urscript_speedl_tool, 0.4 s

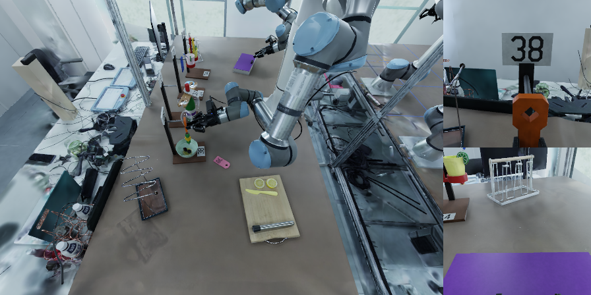R 322 878 1686, -81 52 29, 33 0 94, 54. L -160 747 690, -95 31 -11, -11 0 99, 22. Camera 996, 2 80 59, 100 -2 0

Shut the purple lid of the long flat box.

speedl(in_tool([0.000, 0.000, 0.000, 0.00, 0.00, 0.00]), a=5) # right
rq_move(98) # right
speedl(in_tool([0.004, 0.001, 0.009, 0.00, 0.00, 0.00]), a=5) # left
rq_move(255) # left
